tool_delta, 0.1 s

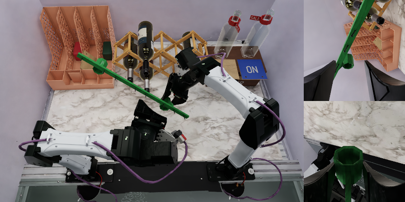R 66 760 428, -51 86 5, 83 51 -24, 41. L -32 617 319, 18 30 94, -20 94 -27, 46. Camera 941, 0 87 49, 100 0 0

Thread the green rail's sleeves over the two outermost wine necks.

R492488483507502493459 L489480507499486541494
